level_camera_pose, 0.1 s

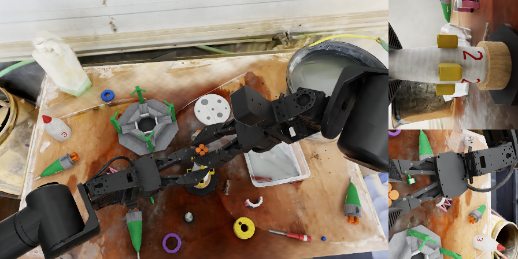R 12 531 203, -71 70 -5, -8 0 100, 32. L 21 614 204, 91 25 32, -34 0 94, 34. Camera 761, 0 90 44, 100 0 0
R503633301429570495492500600032 L505654301591525532466500594034

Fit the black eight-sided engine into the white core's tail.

R503635301429570495493500600000 L505654301591525532466500594000
